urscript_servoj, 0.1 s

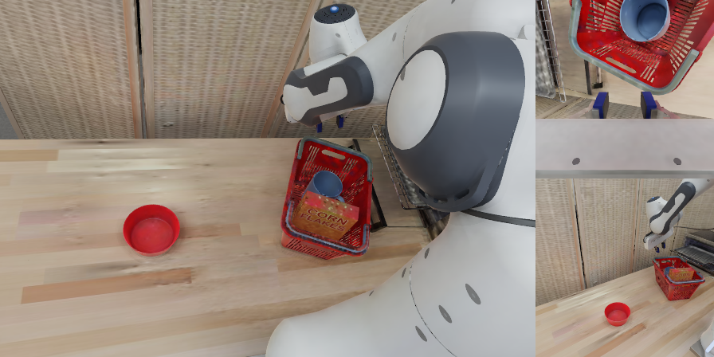R joints -10 7 -2 -132 -31 138 58, 512 -151 207, -1 -36 -93, 0 93 -36, 39. Camera -16 245 806, 51 -29 -81, -17 -96 24
servoj([-0.1691, 0.1256, -0.0363, -2.2955, -0.5357, 2.4108, 1.0050])
rq_move(129)

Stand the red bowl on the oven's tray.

servoj([-0.1691, 0.0729, -0.0051, -2.3549, -0.4103, 2.4294, 0.9352])
rq_move(127)
